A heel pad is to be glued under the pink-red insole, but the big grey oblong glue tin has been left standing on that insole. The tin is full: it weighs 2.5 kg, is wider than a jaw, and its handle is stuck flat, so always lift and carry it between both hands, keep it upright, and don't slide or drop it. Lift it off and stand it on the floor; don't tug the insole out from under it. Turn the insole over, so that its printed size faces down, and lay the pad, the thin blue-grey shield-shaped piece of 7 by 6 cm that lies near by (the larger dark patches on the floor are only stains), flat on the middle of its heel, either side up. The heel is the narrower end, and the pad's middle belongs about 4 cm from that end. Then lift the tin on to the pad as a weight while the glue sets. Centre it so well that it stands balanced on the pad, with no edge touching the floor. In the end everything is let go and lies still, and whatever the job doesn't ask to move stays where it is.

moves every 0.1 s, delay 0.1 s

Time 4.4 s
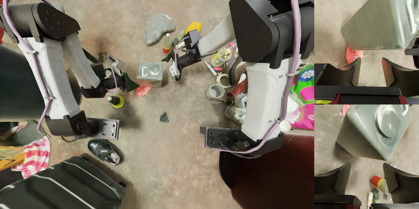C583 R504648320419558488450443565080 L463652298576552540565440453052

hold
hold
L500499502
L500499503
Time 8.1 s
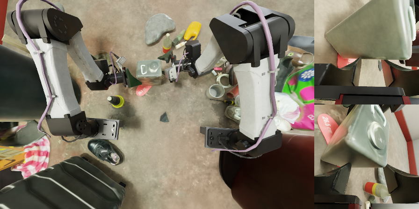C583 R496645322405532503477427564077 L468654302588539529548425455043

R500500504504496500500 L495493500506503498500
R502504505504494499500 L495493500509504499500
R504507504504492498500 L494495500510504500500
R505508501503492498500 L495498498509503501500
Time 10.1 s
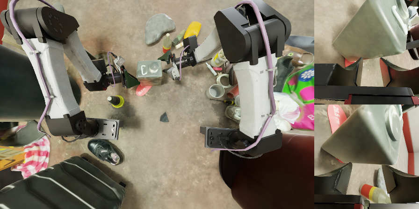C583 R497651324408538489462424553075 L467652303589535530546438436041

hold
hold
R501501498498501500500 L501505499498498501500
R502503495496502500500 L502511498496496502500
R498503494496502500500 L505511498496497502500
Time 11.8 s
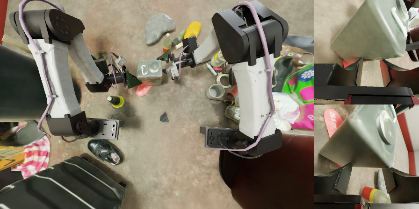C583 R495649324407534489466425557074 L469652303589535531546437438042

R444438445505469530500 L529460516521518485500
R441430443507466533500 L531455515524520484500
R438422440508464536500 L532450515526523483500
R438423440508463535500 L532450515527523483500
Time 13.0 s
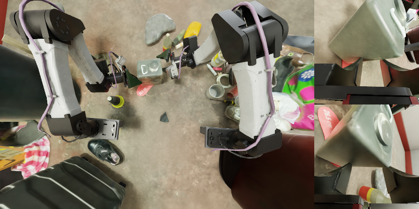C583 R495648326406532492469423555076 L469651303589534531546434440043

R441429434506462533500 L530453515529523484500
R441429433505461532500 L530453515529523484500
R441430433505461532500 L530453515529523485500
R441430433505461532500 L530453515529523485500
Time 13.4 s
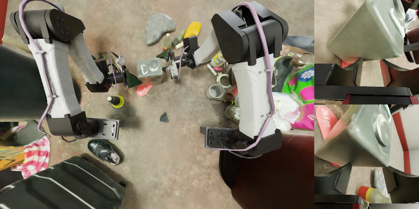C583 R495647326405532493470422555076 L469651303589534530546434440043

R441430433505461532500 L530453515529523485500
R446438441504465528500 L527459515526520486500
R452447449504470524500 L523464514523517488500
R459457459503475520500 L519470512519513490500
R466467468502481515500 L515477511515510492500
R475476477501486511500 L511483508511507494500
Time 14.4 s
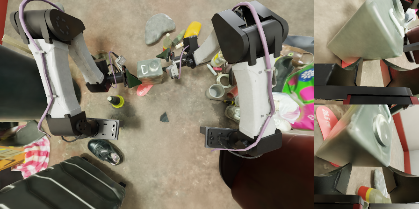C583 R495647326405532492469422555075 L469651303589534531545434440042

R505505504499503498500 L496503497498499501500
R507506504498503497500 L493505495498498503500
R510508507498503496500 L492507493497498504500
R511511507496502495500 L493510492497499507500
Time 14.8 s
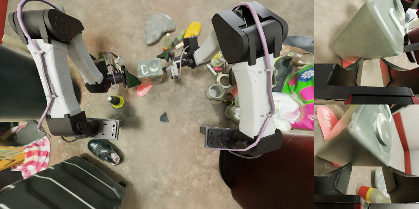C583 R496648326406532492469423556075 L468651302588534532547435440041

R510514505494501493500 L495513496499499510500
R507519499491499491500 L496515499500499514500
R505523493488498489500 L498518500500499516500
R504522492489498489500 L499516500500499515500
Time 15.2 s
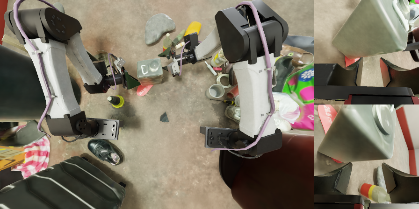C583 R497651329407535489466428560075 L467653302585540533552440439041

R504520490490499490500 L499515499499499513500
R504516490493500492500 L497512499498498510500
R504512492495500493500 L497510499498498507500
R503509495498500494500 L497508499497498505500
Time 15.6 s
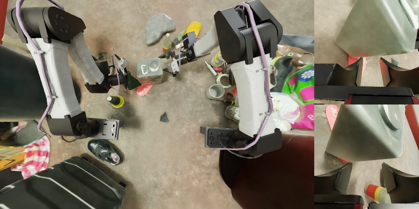C583 R498654327409538485462434565075 L467655302582546533556446438041

R502507498499500495500 L498506499497498504500
R501506499500501496500 L499506498497499504500
R501506500500501496500 L499506498497499504500
R501505500500501497500 L499505498498499503500
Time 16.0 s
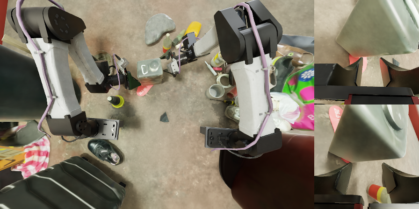C583 R498655327410540485461436566075 L467656302581548533557446438041

R501504500 L499503499
R500503499
R500502499
hold
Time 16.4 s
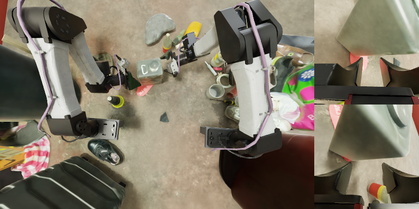C583 R499656327410542486460436566075 L466657302580550534559447439041

hold
hold
hold
hold
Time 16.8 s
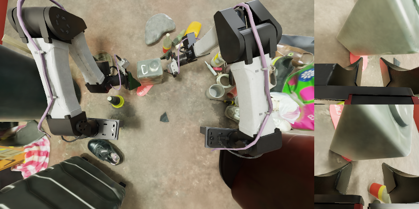C583 R499656327410542486460437566075 L466657302580550534559447440041

R497499496500500499500 L503499501500499499500
R495499492498500497500 L505498503501499498500
R493499490498500497500 L508498505
R490496493 L508499507501498498500
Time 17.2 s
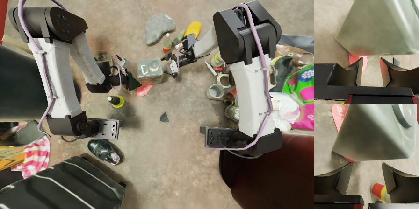C583 R499658324411543484459440569075 L468657302580550533558446439041

R487492496502499500500 L509498509502498498500
R486489498502499502500 L509498511503498498500
R481486490501496504500 L509496515505499497500
R476485481499493506500 L509494517507500496500
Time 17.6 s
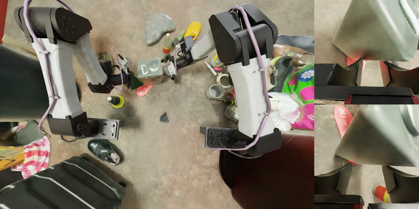C583 R497659324412544486459440569075 L470656302581549533558446439041

R470479473497490510500 L512487520511503494500
R463474466496486513500 L516481524515505493500
R456466461496483517500 L520473528519508490500
R450458456495480521500 L524466533523510488500
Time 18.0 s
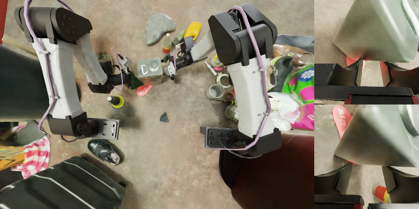C583 R497659324411544486460440570075 L470656302580549533558445440041

R445449452495477525500 L527458536527513486500
R439441449496475529500 L531451539531515484500
R435433445496472533500 L534445540533517482500
R431425442496470536500 L536439541535519480500
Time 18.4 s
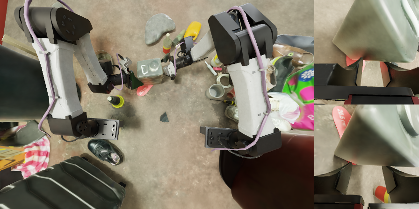C583 R497658324411543486461441570074 L470656302580549533558445440041

R432424440498469536500 L535439541535520479500
R433423439500469537500 L534438542535520478500
R434422437501469537500 L532439542534520477500
R435422435502468538500 L531440542532520477500
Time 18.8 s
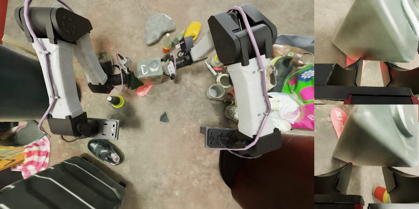C583 R496657324410541488463439570074 L470655302581549533558444441042

R435420434503467537500 L529440542532520476500
R436419432504466537500 L527441543531520475500
R436417431505464537500 L526442543531520475500
R435416431506463537500 L525443544531519475500
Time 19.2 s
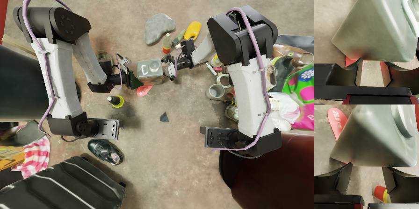C583 R496657323409539490466437570074 L470655302583547531556441442043

R435417433506463537500 L526443545532519477500
R434417433506463537500 L526443544533518478500
R434418434505462536500 L527444544533518479500
R434419435506461535500 L527444544533518479500
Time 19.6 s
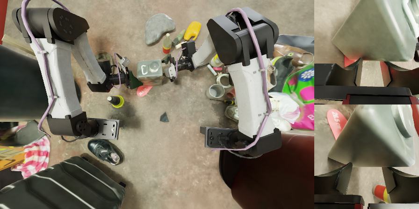C583 R496656322408537492468436570074 L470655302584545530554438443043

R434420435506461535500 L527444544534518480500
R434419435506461535500 L527444544534518480500
R434420435506461534500 L527444544534518480500
R435421435506460534500 L527444544534518480500
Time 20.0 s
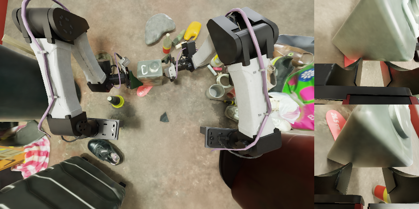C583 R496656322407537493469436570074 L470655302584545530554438443043

R435421435506460534500 L527444544534518480500
R435421435506460534500 L527444544534518480500
R435420435506461534500 L527444544534518480500
R435420435505461534500 L527444544534518480500
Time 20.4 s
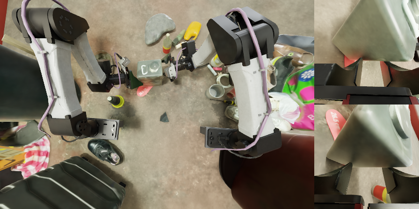C583 R496656323407537492468435569074 L470655302584545530554438443043

R435421434505461534500 L527444544534518480500
R435420434506461535500 L524442548538519480500
R435419435508461536500 L521440552543519481500
R433415438512460537500 L522438549543521480500
R432412441516459537500 L522437546543523479500
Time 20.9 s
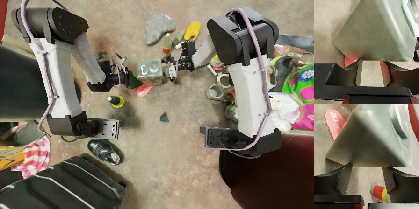C583 R496655323407536493469434568074 L470654302585543530552437442043

R430410443517458537500 L522436542543524479500
R429408445518458537500 L522435540543525479500
R427401445524458539500 L523435536539523477500
R426393446529458541500 L523436534534522477500
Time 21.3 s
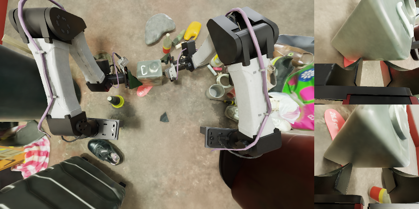C583 R495654323407535492468431565074 L470653302587540529549437439043

R426386445535457543500 L523437531529521476500
R425380444539455544500 L523437528526521475500
R424373443544453545500 L523436525522520474500
R424367441548451545500 L523436522519520473500
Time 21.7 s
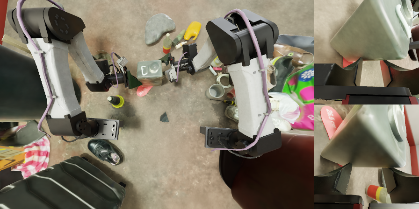C583 R496653324406534498472426561075 L470652302588538529548434441043

R500500500500500500500 L500500500500500500500
R500500500500500500500 L500500500500500500500
R495498500 L501499502
R495497499 L501497503
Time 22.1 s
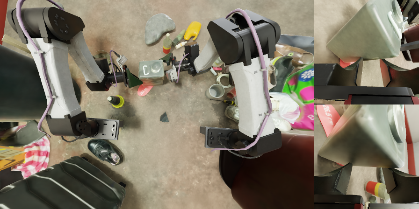C583 R498653324406535501473425560074 L471649302590533527543432441041

R495497499 L501497503
R501498501494500502500 L499497502503501500500
R507498503488502502500 L496498501505501501500
R517499506477506502500 L494499499508502502500
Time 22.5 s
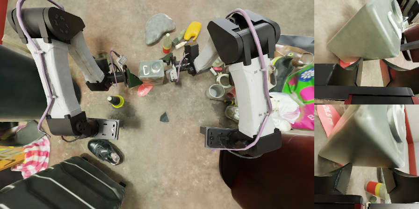C583 R498654324406535500473427562074 L471649302590533527543433439041

R524499508468509502500 L491500497509503503500
R529498511462512501500 L491501497508502503500
R528496511459513501500 L490501499508502503500
R522495507457513500500 L492501499506502502500
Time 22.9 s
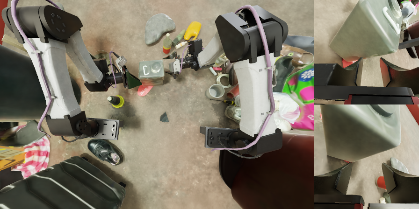C583 R505655328406535500481449584074 L469650301590534527543440433041

R518494504456513500500 L494500499505501501500
R514493503456513499500 L495500499503501500500
R512493502455513498500 L496499499503500500500
R510494501455513498500 L496499500
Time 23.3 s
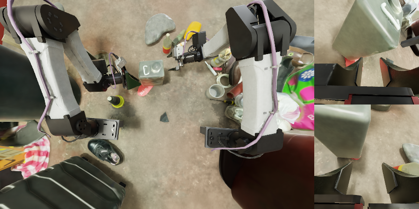C583 R509655332407537498493486599074 L468650301590535528544443430041

R508496499454514497500 L496499500
R508499494464510497500 L496499501
R507501491475507498500 L497499502
R507501492485504499500 L497499501
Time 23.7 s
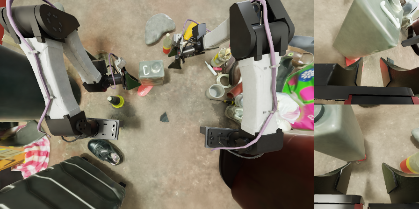C583 R509654333408538496502515599074 L468650300589535528544444430041

R507500496491503500500 L498499501
R506500499495502500500 L498499501
R506498501497502500500 L498499500
R505498502
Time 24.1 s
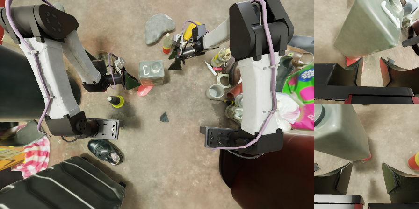C583 R510655331408539494504525597074 L467650301589535529545444430041

R503498503
R501497502 L501499499
R499498501 L501499499
R499498501 L501499499
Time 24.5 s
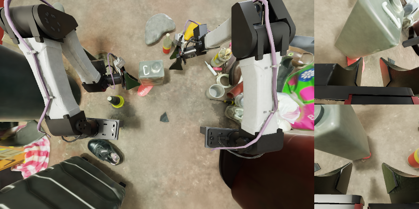C583 R511655331408539495506526596074 L467650301589535529544444430041

R499498501
R499498501
R499498501
R499498501
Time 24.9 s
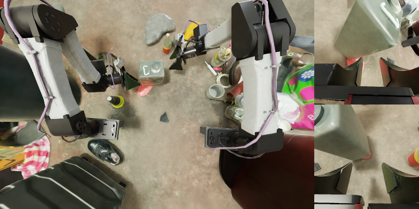C583 R511655331408538495505526596074 L467650301590534528544444429041

R499498501
R499498501
R499498501
R499498501
R499498501
R499498501
R499498501
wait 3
R502499502489505498477 L500501500501501501493
R505499504477510496477 L500501500501501501493
R505498504467513494486 L500502499501501501495
R506502501460515493500 L500502500
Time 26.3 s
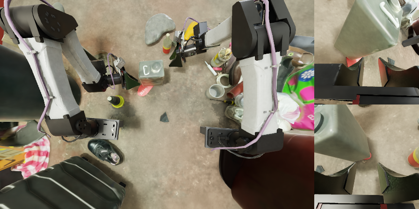C583 R510651335408538495510536593052 L467650301590534528543445429034

R508508492454516492500 L501502500501500502500
R510514485450517491500 L501503499
R511514483448517490500 L501503499502501502500
R511511485449517490500 L500503499502500502500
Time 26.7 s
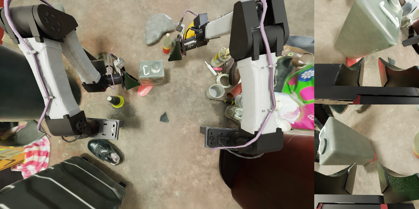C583 R511649337408539493523567571052 L467650301590534528543446428034

R511508487450517490500 L500504499502500503500
R511507487450517490500 L501504499502500503500
R510507487450517490500 L501505499502501503500
R509507486450517490500 L500505499502500503500
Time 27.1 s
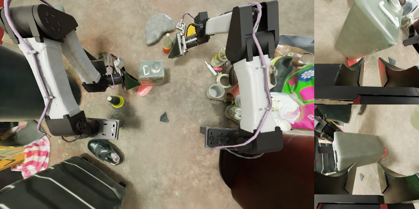C583 R512647338409540491534587535052 L467650301590534528543447427034

R508507485449517489500 L500506499502500503500
R507506486449516489500 L500506498502500503500
R505506487449515489500 L500506498502500504500
R503507485449515488500 L501507497502500504500
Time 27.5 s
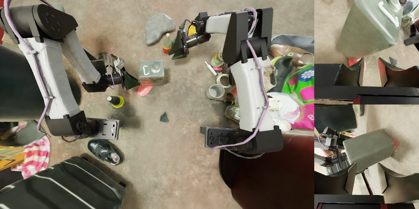C583 R512645338409540487541591492052 L467650301590534529543449426034

R499507481448513486500 L501507497501500504500
R496508479448512485500 L500507496501500504500
R486511474449509482500 L500508495501500503500
R479513466449506479500 L500508495501500503500
